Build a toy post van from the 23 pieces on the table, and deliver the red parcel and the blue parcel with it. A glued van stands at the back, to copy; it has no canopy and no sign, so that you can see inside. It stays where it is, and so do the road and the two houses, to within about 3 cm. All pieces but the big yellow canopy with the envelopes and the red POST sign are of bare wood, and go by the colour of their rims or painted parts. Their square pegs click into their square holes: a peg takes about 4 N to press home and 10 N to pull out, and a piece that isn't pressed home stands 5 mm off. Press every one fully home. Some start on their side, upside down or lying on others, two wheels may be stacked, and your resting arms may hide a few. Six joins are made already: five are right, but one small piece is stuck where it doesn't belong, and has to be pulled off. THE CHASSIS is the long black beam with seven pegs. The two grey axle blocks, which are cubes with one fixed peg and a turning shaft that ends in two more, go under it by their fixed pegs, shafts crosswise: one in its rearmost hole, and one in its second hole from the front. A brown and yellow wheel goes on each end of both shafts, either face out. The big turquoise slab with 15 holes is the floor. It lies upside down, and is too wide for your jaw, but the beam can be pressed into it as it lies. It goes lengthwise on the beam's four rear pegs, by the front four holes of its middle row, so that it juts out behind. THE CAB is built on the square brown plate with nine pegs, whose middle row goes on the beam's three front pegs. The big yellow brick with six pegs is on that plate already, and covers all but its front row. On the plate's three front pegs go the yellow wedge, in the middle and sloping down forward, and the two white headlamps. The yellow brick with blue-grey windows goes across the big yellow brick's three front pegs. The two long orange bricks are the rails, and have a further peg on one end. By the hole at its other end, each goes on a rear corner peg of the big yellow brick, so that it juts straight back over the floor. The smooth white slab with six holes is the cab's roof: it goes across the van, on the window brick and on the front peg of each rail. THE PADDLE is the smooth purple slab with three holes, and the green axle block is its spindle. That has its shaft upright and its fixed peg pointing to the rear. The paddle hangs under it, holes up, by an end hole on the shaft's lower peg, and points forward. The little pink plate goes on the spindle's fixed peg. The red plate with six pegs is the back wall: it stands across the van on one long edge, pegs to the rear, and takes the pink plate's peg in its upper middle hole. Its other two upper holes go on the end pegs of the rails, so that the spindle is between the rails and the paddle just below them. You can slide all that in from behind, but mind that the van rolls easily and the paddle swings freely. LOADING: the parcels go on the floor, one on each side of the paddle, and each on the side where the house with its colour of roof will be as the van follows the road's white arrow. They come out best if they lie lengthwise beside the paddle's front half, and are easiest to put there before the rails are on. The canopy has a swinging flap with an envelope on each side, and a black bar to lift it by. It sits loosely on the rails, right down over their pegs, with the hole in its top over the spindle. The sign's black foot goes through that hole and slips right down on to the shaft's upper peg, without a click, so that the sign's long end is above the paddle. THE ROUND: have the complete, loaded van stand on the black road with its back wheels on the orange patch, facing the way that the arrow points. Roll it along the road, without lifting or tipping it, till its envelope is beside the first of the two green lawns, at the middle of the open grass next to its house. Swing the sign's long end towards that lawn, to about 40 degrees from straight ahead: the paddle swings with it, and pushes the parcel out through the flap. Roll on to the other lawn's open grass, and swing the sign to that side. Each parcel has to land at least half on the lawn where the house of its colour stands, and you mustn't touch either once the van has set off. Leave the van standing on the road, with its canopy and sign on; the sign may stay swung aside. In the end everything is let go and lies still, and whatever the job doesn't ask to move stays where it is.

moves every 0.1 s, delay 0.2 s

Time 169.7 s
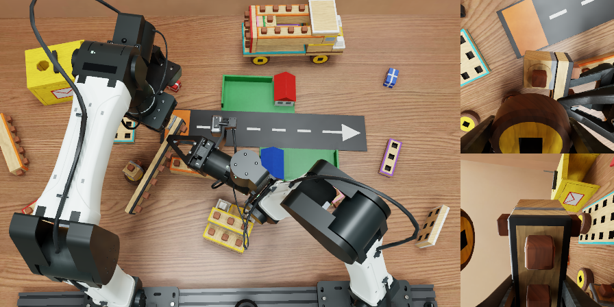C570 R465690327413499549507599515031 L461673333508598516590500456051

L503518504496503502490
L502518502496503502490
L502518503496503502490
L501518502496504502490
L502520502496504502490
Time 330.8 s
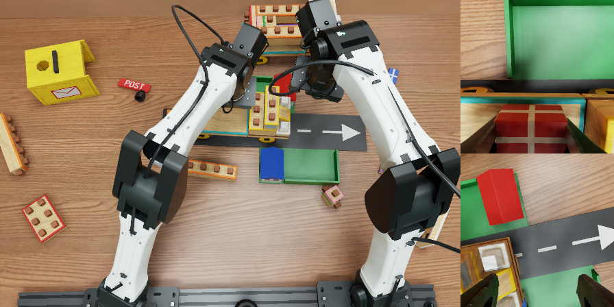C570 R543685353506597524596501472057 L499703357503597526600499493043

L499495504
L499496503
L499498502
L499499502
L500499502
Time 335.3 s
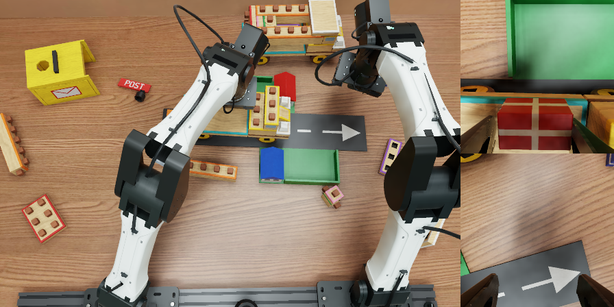C570 R572697363509597522594499465057 L499704357501597525600500494053

R530505521503498501500 L503478502503500498500
R530505523503498501500 L503474502503500498500
R529505522503497501500 L504472502504500498500
R529508522503498501500 L504475504504500497500
R528509521503498501500 L504480504504499498500
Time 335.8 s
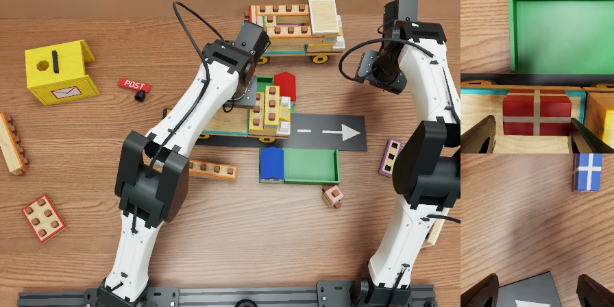C570 R587703369511597521593498463057 L499701356501597524600501494053

R525508521504498502500 L503481504504499498500
R516503517504497502500 L503482505504499498500
R511502516504497501500 L502484504504500498500
R508502516504497501500 L502484505504500498500
R507503516504498501500 L501487503503500498500
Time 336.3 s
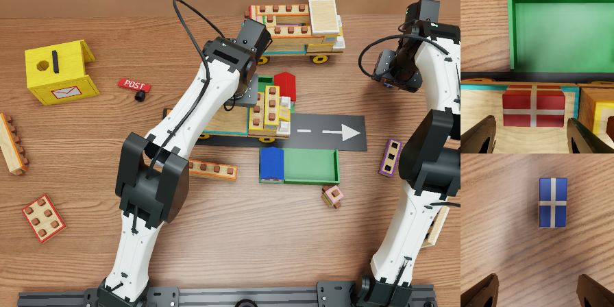C570 R598709373511597521592498461057 L499699356501597524600501494053

R507503514503498501500 L501488503503500498500
R507501512503498501500 L500490501
R505499512503498501500 L500491501
R504498512504498501500 L500493501
R504498512504498501500 L500497501
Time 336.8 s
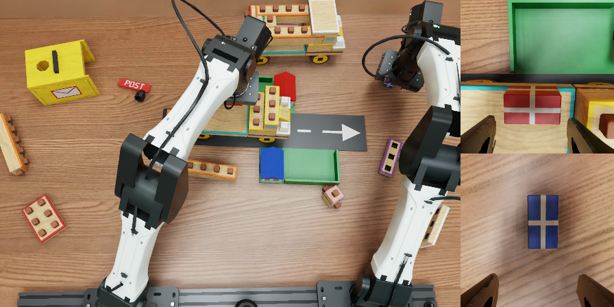C570 R601714375511597521592498461057 L500697357502597526600500494053

R504498512503498502500
R503498511503498502500
R501496509503498502500
R499495506502498501500
R498494507503498501500
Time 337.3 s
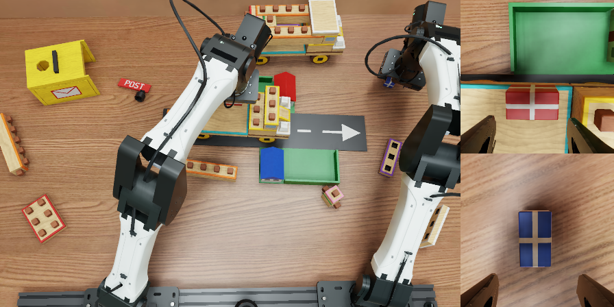C570 R604715377511597522592499461057 L500695357502596527600499494053

R498494507503498501500
R498494506502498501500
R497494506502498501500
R498494506
R497497503
R498499500
R498501499
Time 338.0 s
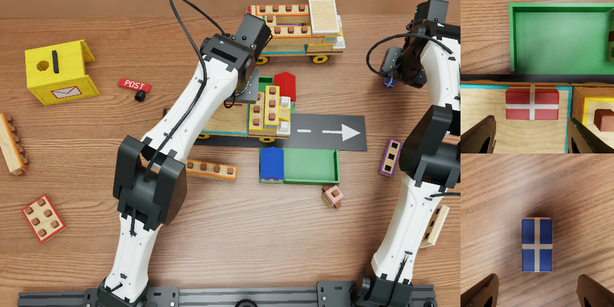C570 R604714379510596525592500462057 L500695357502596527600499494053

hold
hold
hold
hold
hold
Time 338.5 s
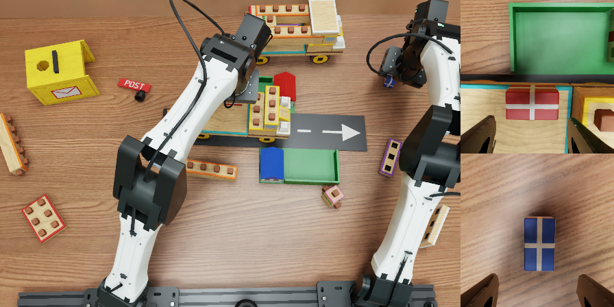C570 R603714379510597524593500462057 L500695357502596527600499494053

R501507500
R502513500501501500500
R502514500
R500519496
R501518497
R501520497
R500521495497501501500
R500518495497501501500
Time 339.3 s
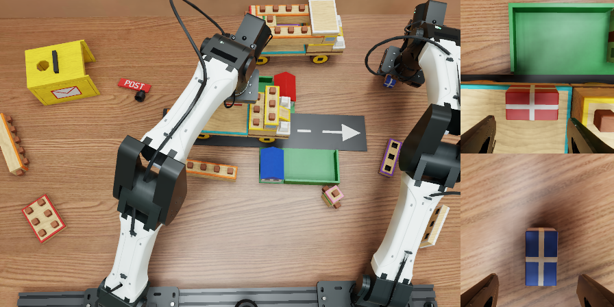C570 R604717381510596527593501462057 L500695357502596527600499494053

R501516496
R502516498
R502515500
R502511501
R503504502
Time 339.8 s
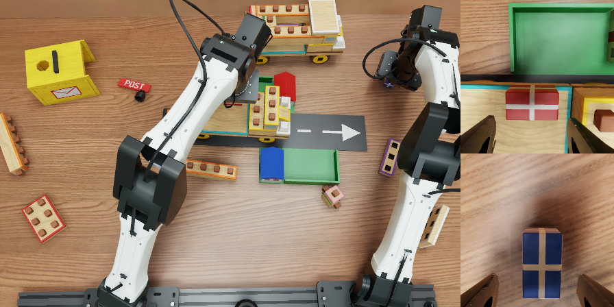C570 R603722380509597524593500462057 L500695357502596527600499494053

R503499503
R503497504
R503498503
R503498503
R502499502
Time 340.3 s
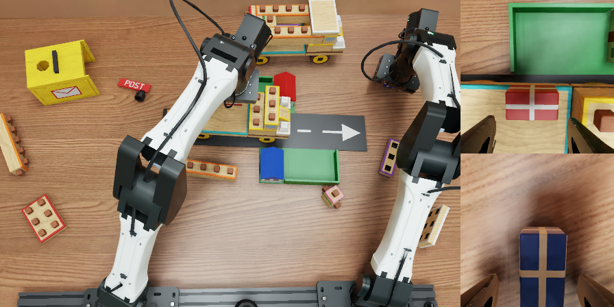C570 R604723380509597523593500462057 L500695357502596527600499494053

hold
hold
hold
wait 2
R500500500500500500460
R500500500500500500460
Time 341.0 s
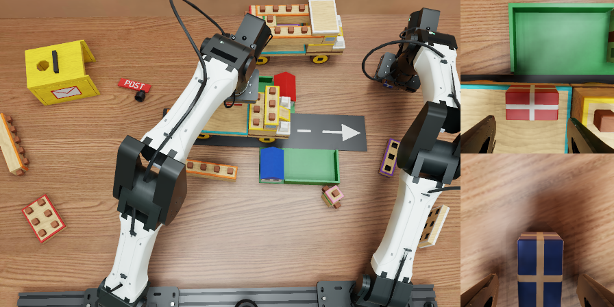C570 R604723381510597524593500462057 L500695357502596527600499494053

R500500500500500500474
R500500500500500500487
R500500500500500500488
R500500500500500500488
hold
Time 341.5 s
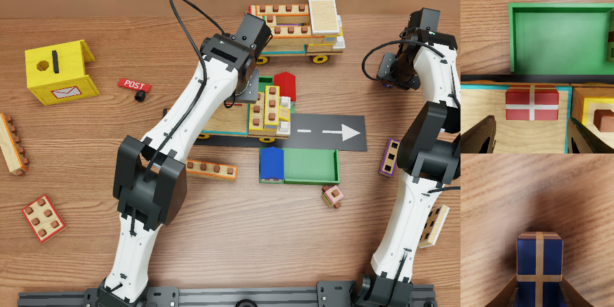C570 R604723381510597524593500462024 L500695357502596527600499494053

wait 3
R500494501 L487495504500496500500
R501489502 L474490509500493500500
R501487502 L470487511500492500500
R500483498500497500490 L463483513500491500500
R499482494499494500490 L462482513500491500500
R499480493499493500490 L468486511500492500500
R497466493501489499490 L468488511500492500500
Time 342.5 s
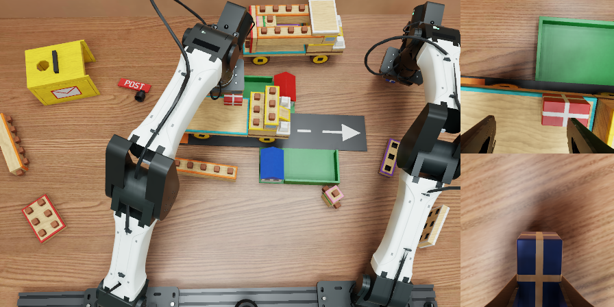C570 R604719381509597524593501463024 L489690361500596527600499503053

R494452492502485499490 L468491509498492501500
R492441490504483499490 L467493510498492501500
R489429492507481498490 L478500508498494501500
R485426491508481498490 L488507503497497501500
R482430488507480498490 L496510500497499501500
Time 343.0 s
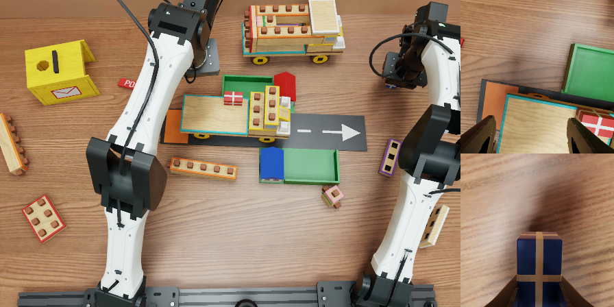C570 R602713376504598519597501476024 L476683366498595530599498514053

R477437486507480498490 L498510499497500501500
R472443484506479498490 L499509498497500501500
R466447480504479498490 L499509498497500501500
R459455477502478499490 L499509498497500501500
R457461476502478499490 L499507498497500501500
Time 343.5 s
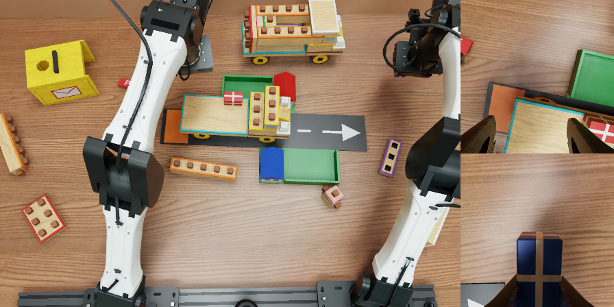C570 R596692370500597525600501498024 L475684367498596529599498515053

R458465475501479500490 L500504498
R457466473501480500490
R456468473502480500490 L500497501
R455469472502480500490 L500496501
R453472472501480500490 L500497501
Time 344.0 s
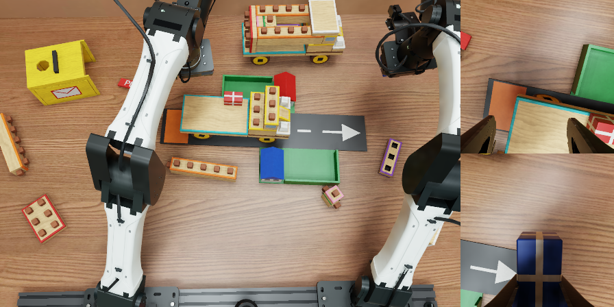C570 R583683364495597525598501518024 L475686366497597526599499515053

R453475472501480500490
R454477472501481500490
R453480471501481500490
R454481471501481500490
R453483470501481500490
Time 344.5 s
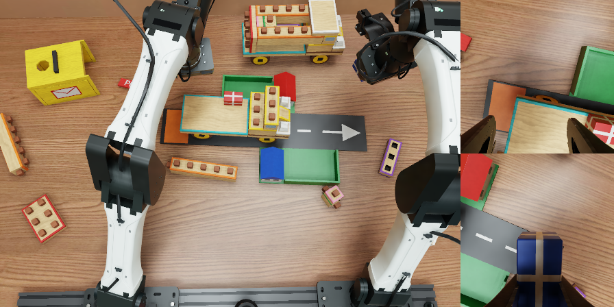C570 R567676357490597524592500538024 L475685366497596527599499515053

R454485470501481500490
R454488470501481500490
R454489470501482500490
R454491471501481500490
R454493472501481501490
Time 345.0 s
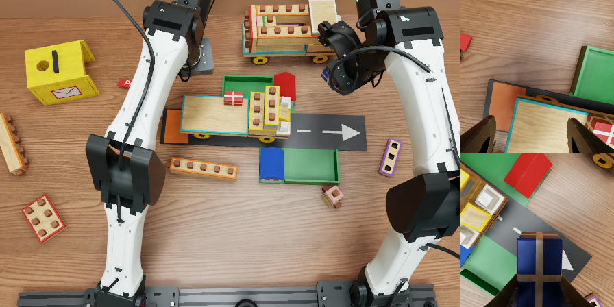C570 R549673350485597521582500557024 L475685366497596527599499515053

R455495473501481501490
R456498474501481501490
R456499476502480501490
R458500476502481501490
R459504478502480501490
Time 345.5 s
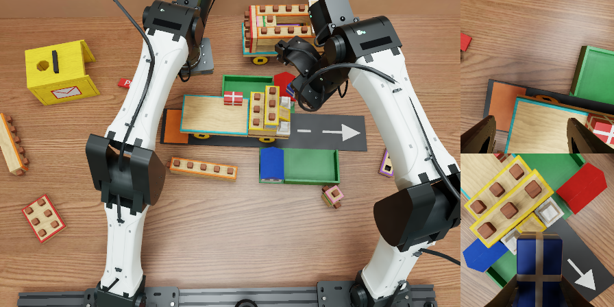C570 R531675344481597517567500574024 L475685366497596527599499515053

R459508479501479501490
R464509481500481500490
R465517483499479500490
R465527486499478499490
R471530488497480498490
